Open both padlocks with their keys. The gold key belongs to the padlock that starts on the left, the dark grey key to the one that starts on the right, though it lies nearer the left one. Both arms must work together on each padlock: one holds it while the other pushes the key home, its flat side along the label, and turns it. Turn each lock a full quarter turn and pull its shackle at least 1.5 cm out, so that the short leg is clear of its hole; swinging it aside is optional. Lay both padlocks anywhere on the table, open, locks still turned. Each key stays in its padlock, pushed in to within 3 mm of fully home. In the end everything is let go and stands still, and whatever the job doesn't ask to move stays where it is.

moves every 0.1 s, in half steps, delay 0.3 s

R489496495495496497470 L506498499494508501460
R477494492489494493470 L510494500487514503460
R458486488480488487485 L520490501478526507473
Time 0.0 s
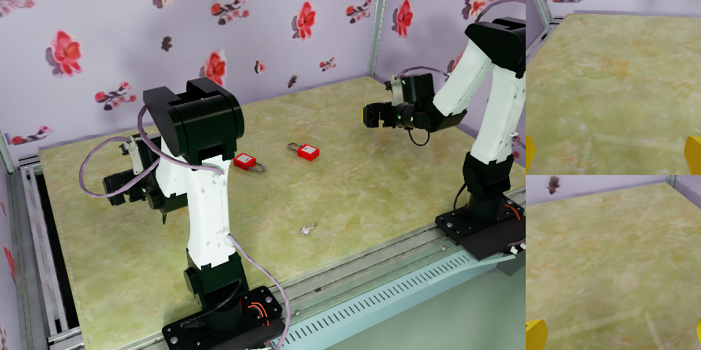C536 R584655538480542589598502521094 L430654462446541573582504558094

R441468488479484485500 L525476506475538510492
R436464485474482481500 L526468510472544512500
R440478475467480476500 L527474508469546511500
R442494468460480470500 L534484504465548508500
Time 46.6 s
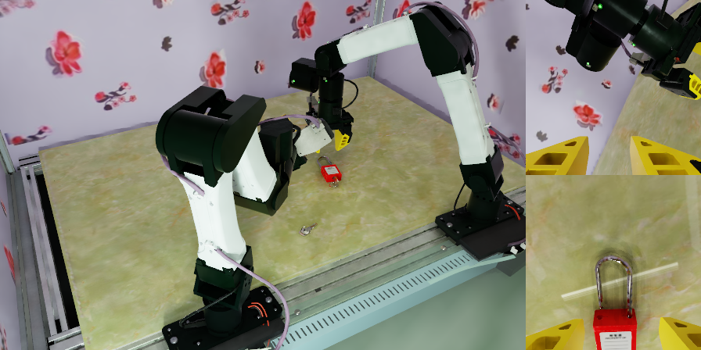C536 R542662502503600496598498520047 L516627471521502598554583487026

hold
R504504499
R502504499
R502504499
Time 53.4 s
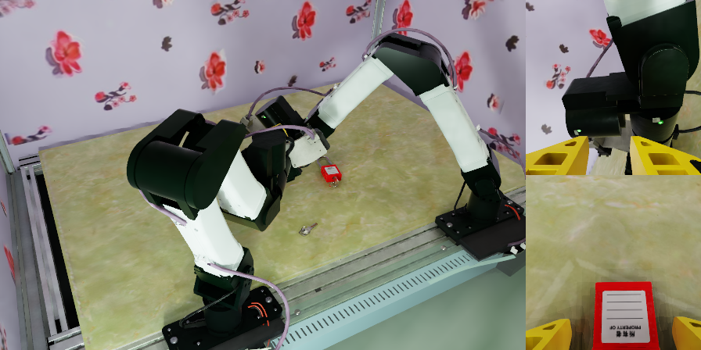C536 R490670502439563548562499579063 L513627461522501598553583487026

R506510501
R508512502
R508512500
R508512500
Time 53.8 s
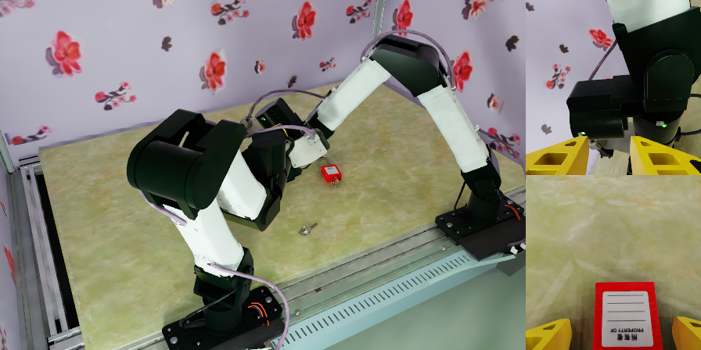C536 R490671502439563548562499579063 L513627461522501598553583487026

R506510499
R504506501
hold
hold
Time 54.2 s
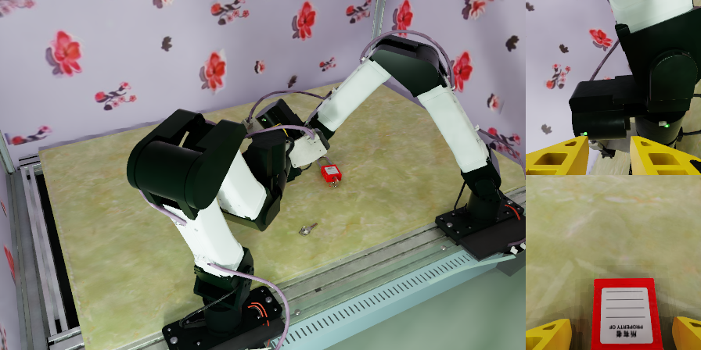C536 R490672502440563548562499579063 L513627461522501598553583487026

hold
R500500498500502500460
R500500498500502500460
R500500500500502500460
R501500502498502500463
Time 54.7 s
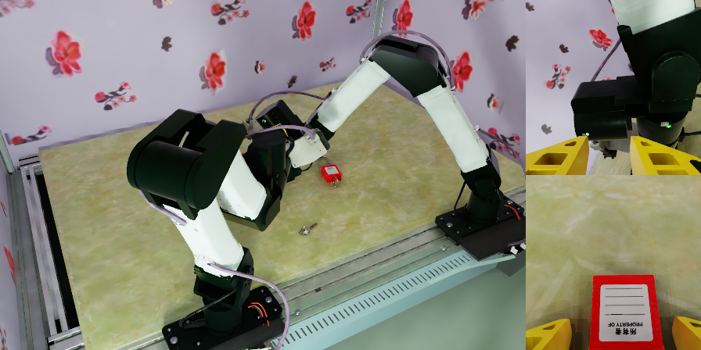C536 R490672502440563548562499579044 L513627461522501598553583487026

R501500502498502500463
R502500500500502500463
R500486498 L506510501490500500521
R500470500 L511522505480500499521
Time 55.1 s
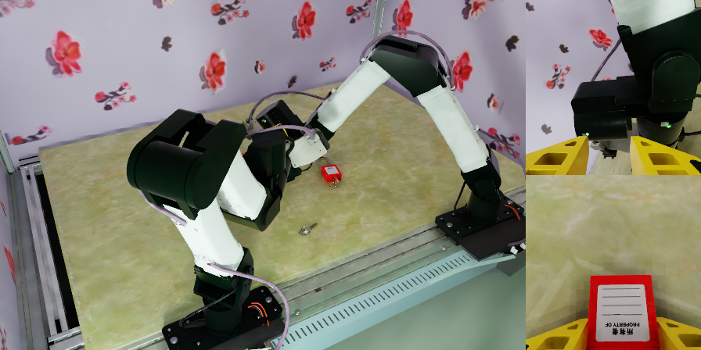C536 R491672502440563548562498579038 L513627461522501598553583487026

R501444502 L519540505465500500511
R501416502 L525558500451500499500
R511396521500506500490 L522568493445498499500
R517378541501510502490 L517574488440498500500
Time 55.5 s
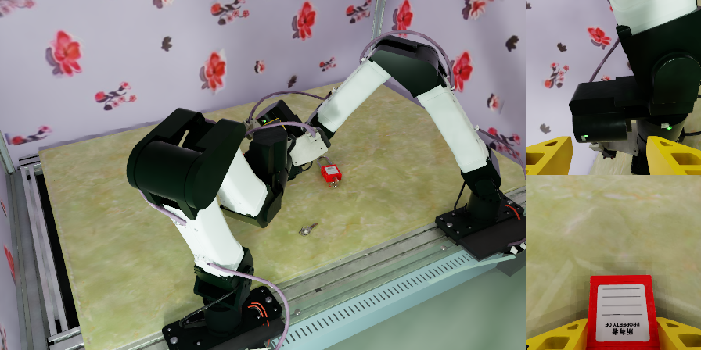C536 R491672502440563548562498579038 L514628463521506598553583483047

R510372546504510509490 L511572482447496500500
R516394570503516511490 L508570477449496500500
R525424582503518511490 L508568473447496500500
R525444576503518511490 L508558475452496501500
